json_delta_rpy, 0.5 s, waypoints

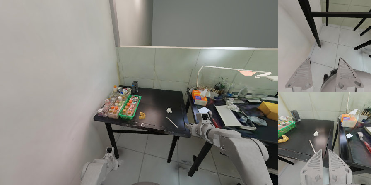R 530 -304 71, 77 0 -64, 0 -100 0, 24. L 410 234 -200, 47 1 -88, 1 -100 -1, 119. Base. Camera 46 27 659, 84 2 -54, 1 -100 -2

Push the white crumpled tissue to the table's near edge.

{"right": {"position": {"x": 0.0, "y": 0.1, "z": -0.2}}, "base": {"forward": 25.3, "left": -1.3, "turn_left": 1.6}}
